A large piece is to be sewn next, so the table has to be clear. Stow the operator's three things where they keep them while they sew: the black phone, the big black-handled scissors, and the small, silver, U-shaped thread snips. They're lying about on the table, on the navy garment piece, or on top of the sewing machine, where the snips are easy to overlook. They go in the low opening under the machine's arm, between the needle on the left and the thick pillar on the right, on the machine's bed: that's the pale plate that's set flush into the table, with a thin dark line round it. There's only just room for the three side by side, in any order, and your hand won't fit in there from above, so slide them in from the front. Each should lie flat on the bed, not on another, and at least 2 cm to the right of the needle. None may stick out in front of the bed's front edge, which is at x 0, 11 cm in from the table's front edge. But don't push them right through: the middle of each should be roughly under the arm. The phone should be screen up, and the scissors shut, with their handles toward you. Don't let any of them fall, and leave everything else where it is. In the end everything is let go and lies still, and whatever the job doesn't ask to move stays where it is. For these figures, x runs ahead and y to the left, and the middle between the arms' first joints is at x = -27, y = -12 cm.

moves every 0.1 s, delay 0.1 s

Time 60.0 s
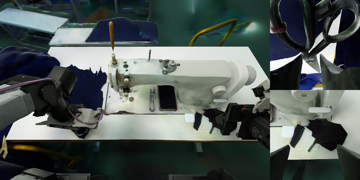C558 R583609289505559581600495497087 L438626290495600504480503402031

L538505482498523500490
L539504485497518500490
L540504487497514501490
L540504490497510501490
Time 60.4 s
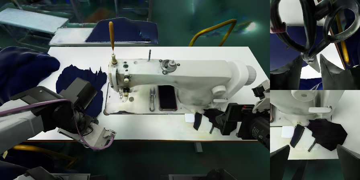C558 R583609289505559581600495497087 L450626286497600505456503410031

L542503495497507501490
L544500500498506500490
L536497505500503499490
L537498506500502498490
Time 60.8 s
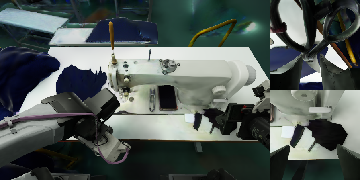C558 R583609289505559581600495497087 L463627282495600503444499417031

L541499507500503499490
L549499507500505499490
L539499507500503499490
L539500508500502498490
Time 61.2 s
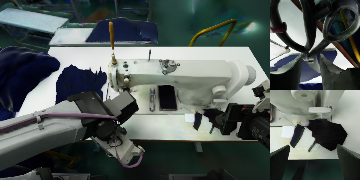C558 R583609289505559581600495497087 L475626283495600503438499422031

L543500509500503498490
L550501509500505499490
L539501508499504499490
L538502508499504499490
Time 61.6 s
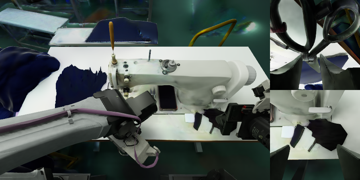C558 R583609289505559581600495497087 L487626285496600504433500426031

L542502509499505499490
L549503508499507500490
L538504506499506500490
L536506508499508501490
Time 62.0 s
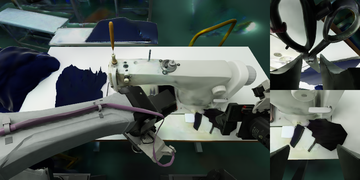C558 R583609289505559581600495497087 L498626287497600504429501429031

L539506512500512501490
L545507514500515501490
L537510516501519502490
L529512519502523502490
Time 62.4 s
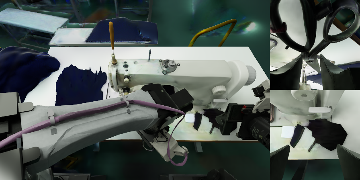C558 R583609289505559581600495497087 L509626290497600505422501437031

L515515522504526503490
L507516525505527503490
L494518526505528504490
L480522524504526506490
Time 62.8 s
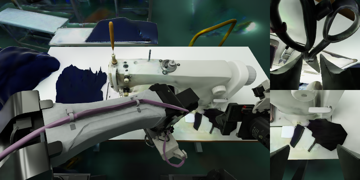C558 R583609289505559581600495497087 L514630295499599511408503462031

L480517519503520506490
L486508518504516503490
L491503516505512500490
L489504515505509500490
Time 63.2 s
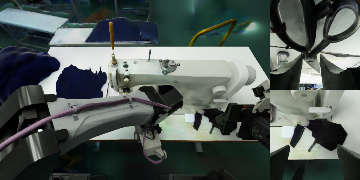C558 R583609289505559581600495497087 L509635299496599513403499477031

L488505514504507501490
L490505512503506501490
L494503509502504501490
L497503508502503500490
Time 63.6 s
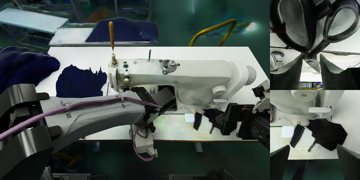C558 R583609289505559581600495497087 L505637302496599516401499484031

L499505507
L498507507
L497507507
L498508506
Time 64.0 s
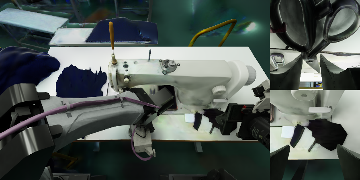C558 R583609289505559581600495497087 L505638303498598517401500486031

L498508505
L497507504
L497507504
L497507504
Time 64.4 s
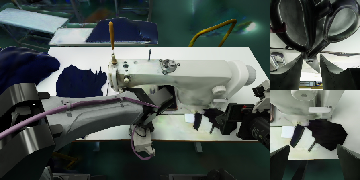C558 R583609289505559581600495497087 L506638304498598518401501486031

L497507504
L497507504
L496507503
L497506501
L498506500
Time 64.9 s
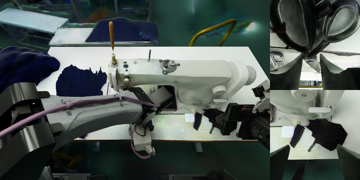C558 R583609289505559581600495497087 L505638305498598519401501486031

L499505500
L499504500
L500502500
L500502500
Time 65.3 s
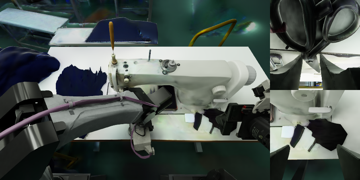C558 R583609289505559581600495497087 L505639305498598518401500486031

L500502500
L499502500
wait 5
L500501500499499500514
L500501500499499500514
L500501500500500500512
hold
L501500498
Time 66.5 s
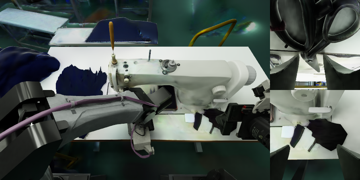C558 R583609289505559581600495497087 L505639305497598519401500486044

L501500497
L502495498499500498500
L503490499500500497500
L504485500502500495500
L506479502503500494500
L506477499501494494500
L506476497499487494500
L508475494498481493500
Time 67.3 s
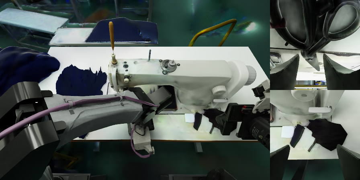C558 R583609289505559581600495497087 L503638305495598518402498482044

L514473494497477490500
L513475490496474490494
L513478487494473490494
L513481485493473490500
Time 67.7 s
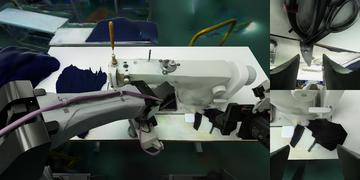C558 R583609289505559581600495497087 L503633304495599514409501459039

L514483483493474489500
L513484481492474489500
L513484480492474489500
L515482482492474488500
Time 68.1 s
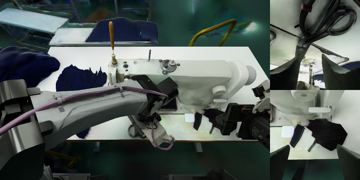C558 R583609289505559581600495497087 L503630300498600507423503437038

L515481483492474488500
L516481484493474487500
L515480485493474486500
L516479487494474486500
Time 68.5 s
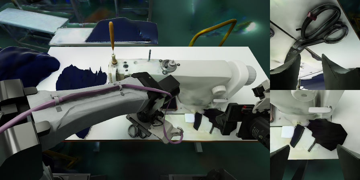C558 R583609289505559581600495497087 L505630296503600500441502420038

L516478488495474485500
L516476491496473484500
L515476493496473484500
L511480491495473485500
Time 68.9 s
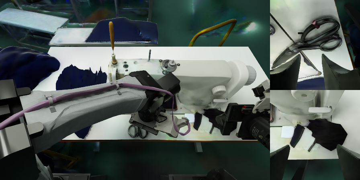C558 R583609289505559581600495497087 L508627294514599498463504407038

L509484490495474485500
L507485489495474486500
L507485490495474486500
L507485491496474486500
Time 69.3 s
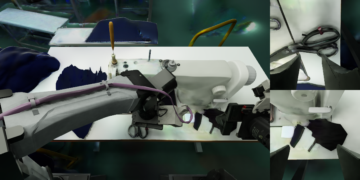C558 R583609289505559581600495497087 L509627293525597501488504401038

L506486491497474487500
L505487492497474487500
L505488492498473487500
L503488493498473487500
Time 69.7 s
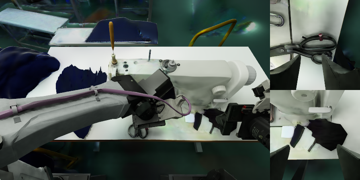C558 R583609289505559581600495497087 L511627292535593508514503401038

L501488494499473488500
L500488495501473489500
L500489495502473489500
L499490496502472490500
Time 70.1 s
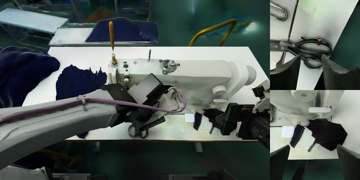C558 R583609289505559581600495497087 L510628292541589518539501408038

L499491495503473490500
L499491496504473490500
L498491496505473490500
L498490497505472490500
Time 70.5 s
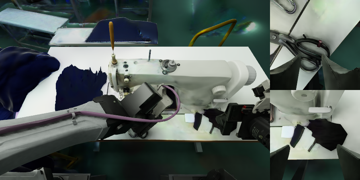C558 R583609289505559581600495497087 L509629290541586531561499421038

L497490498506472491500
L497490499507472491500
L497490500508471491500
L496490501509471491500
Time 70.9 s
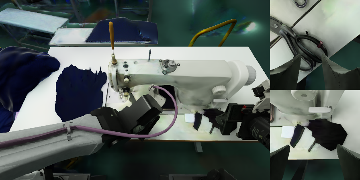C558 R583609289505559581600495497087 L508630289536582545579499439038

L496489502509471491500
L496488503510471491500
L497488504511471491500
L496490503511471492500
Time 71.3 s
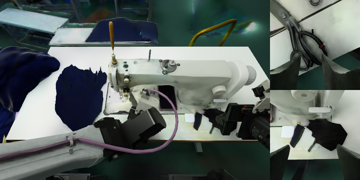C558 R583609289505559581600495497087 L507630288526576559592499461038

L494493503511470493500
L494496503511470495500
L498494504512471494500
L505488507514471492500
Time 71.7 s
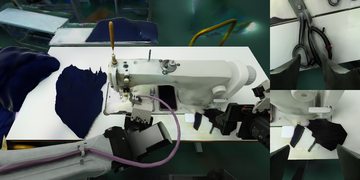C558 R583609289505559581600495497087 L503634286507572569599504486038

L510484508515471490500
L512486508514478489500
L513488508512485489500
L510489507509491491500
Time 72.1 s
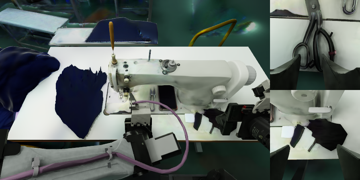C558 R583609289505559581600495497087 L503635287492566575600502509038

L510488505507495494500
L510487503506498495500
L510486503505499496500
L509486502505500496500
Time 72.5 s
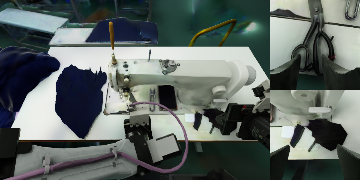C558 R583609289505559581600495497087 L503635288491564576599499513038

L509486502504500497500
L509487502504500497500
L509488502504500496500
L505491501503500498500
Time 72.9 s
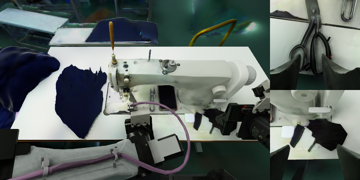C558 R583609289505559581600495497087 L505634288492563578599497513038

L502494501
L503495501
L501497500
L501497500
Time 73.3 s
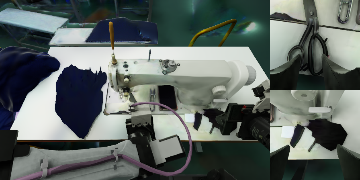C558 R583609289505559581600495497087 L506633288492561579599497513038

L501498500
L501498500
hold
hold
hold
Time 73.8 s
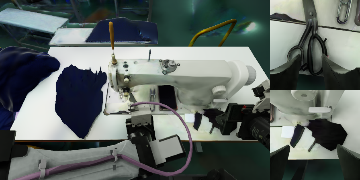C558 R583609289505559581600495497087 L506632288492561579599496513038

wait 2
L498501497499501501500
L497502495499502502500
L496503493500502503500
L495504494499501503500
L495505497
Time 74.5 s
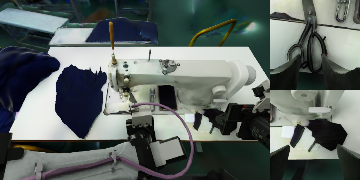C558 R583609289505559581600495497087 L506632287493561579599497511038

L495504499
L496504499
L496504500
L496504500
L496504500
L497504500
L497504500
L496504499
L497504499
L496504499
L497503500
L497503499
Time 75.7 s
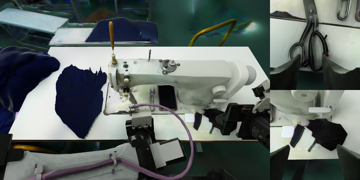C558 R583609289505559581600495497087 L505632286493562578599498511038

L498502499
L499502499
hold
hold
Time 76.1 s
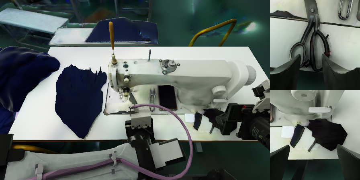C558 R583609289505559581600495497087 L505632286492562578599498511038

hold
L498505500500500502500
L498507500500500503500
L497510500499500504500
L497510500499500504500
L497509499499501504500
L498507499
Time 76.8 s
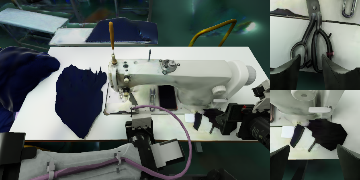C558 R583609289505559581600495497087 L504635286490562578599502511038

L500505500500500501500
L501505500500500499500
L501504500
L501503500
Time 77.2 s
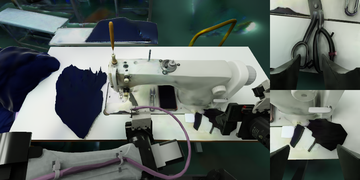C558 R583609289505559581600495497087 L503636286489562578599503511038

L502501501
L502501501
hold
hold
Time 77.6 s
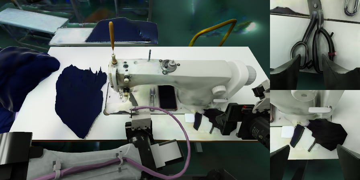C558 R583609289505559581600495497087 L504636286490562578599502511038

hold
hold
L500501499500500501462
L500501499500500501462
